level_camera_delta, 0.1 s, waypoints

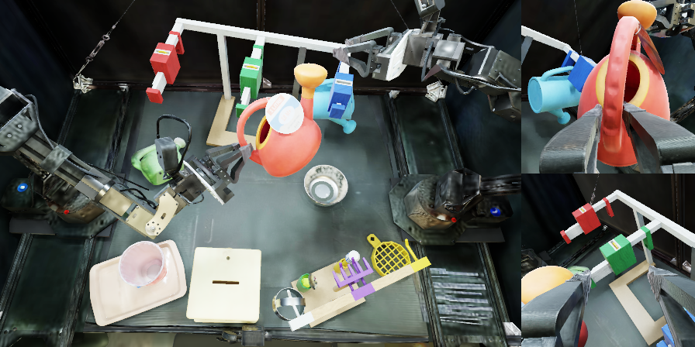R 161 410 466, -81 28 52, 58 32 75, 48. L -20 522 321, 73 -17 66, 49 -55 -68, 15. Camera 840, 2 89 45, 100 -2 0

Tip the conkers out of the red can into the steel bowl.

R494485486501509509501 L520467520483484481485
